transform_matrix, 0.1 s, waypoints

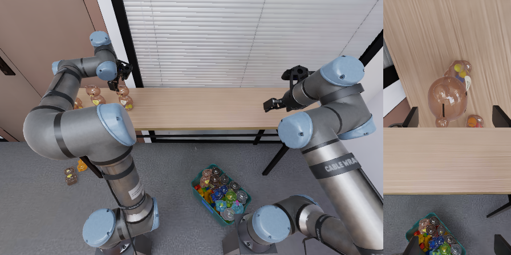R 371 -371 1072, 48 1 -88, 1 -100 0, 88. L 698 374 957, 30 8 -95, -93 25 -27, 87. Camera -127 -4 1559, 64 -3 -77, -2 -100 2
right matrix: 0.879 0.014 0.477 0.371 0.011 -1.000 0.010 -0.371 0.477 -0.004 -0.879 1.072; gripper: 0.088
left matrix: -0.219 -0.929 0.300 0.698 -0.963 0.254 0.085 0.374 -0.155 -0.270 -0.950 0.957; gripper: 0.087

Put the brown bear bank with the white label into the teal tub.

left matrix: -0.219 -0.929 0.299 0.716 -0.963 0.254 0.084 0.390 -0.154 -0.270 -0.950 0.954
